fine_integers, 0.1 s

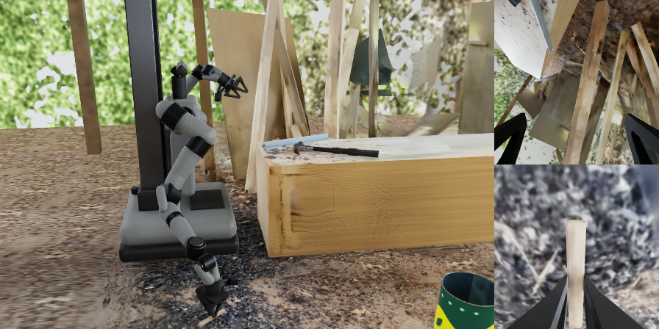R 66 -574 22, 0 0 -100, 63 -78 0, 14. L 278 251 622, 79 -5 -61, -30 84 -45, 89. Camera 10 -1809 1018, 13 93 -34, 99 -14 0
6607,-57443,2241,29611,10491,42,1381,27786,25055,62241,-6063,21632,-3631,8932

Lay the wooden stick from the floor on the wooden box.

6636,-57581,5058,29694,10426,55,0,27786,25055,62241,-6063,21632,-3631,8932
